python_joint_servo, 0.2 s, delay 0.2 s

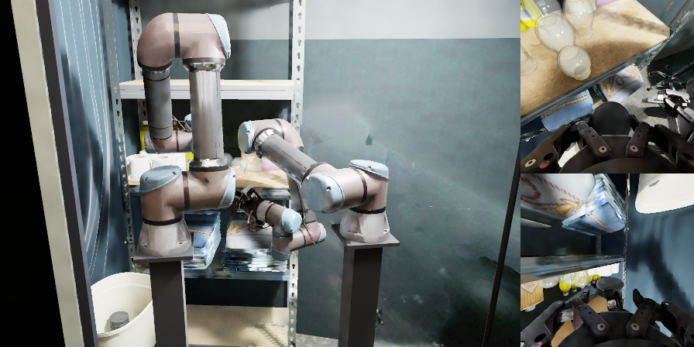R joints 113 -12 125 -299 -70 2, 370 97 16, 73 68 10, -68 73 0, 87. L joints -85 -97 -141 -20 77 227, 424 146 22, 22 -21 -95, -68 -73 0, 78. Camera -1136 181 546, 95 -13 -28, -14 -99 0
right.servo_j([1.979, -0.208, 2.184, -5.220, -1.226, 0.042])
right.gripper.move(0.087)
left.servo_j([-1.488, -1.688, -2.467, -0.343, 1.338, 3.959])
left.gripper.move(0.078)

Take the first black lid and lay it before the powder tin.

right.servo_j([1.984, -0.216, 2.171, -5.198, -1.230, 0.041])
left.servo_j([-1.502, -1.680, -2.457, -0.362, 1.338, 3.962])
left.gripper.move(0.038)
